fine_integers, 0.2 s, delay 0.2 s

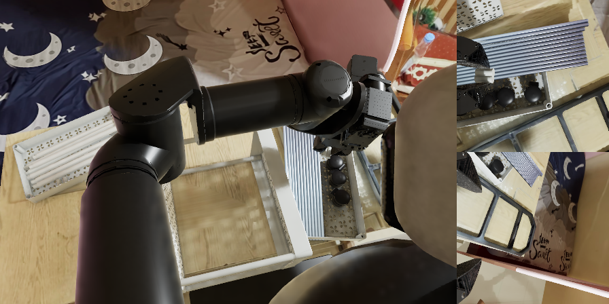R 367 -444 192, 73 32 -60, 37 -93 -4, 92. L 355 -139 122, 19 -10 -98, -42 -91 1, 19. Camera 82 159 767, 44 -10 -89, -21 -98 0
36718,-44422,19161,-26009,-4758,-12844,9240,35510,-13859,12169,30011,-6566,3244,1929

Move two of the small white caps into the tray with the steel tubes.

36718,-44422,19160,-26009,-4758,-12844,9240,28645,-14839,11092,29559,-7505,3734,1538
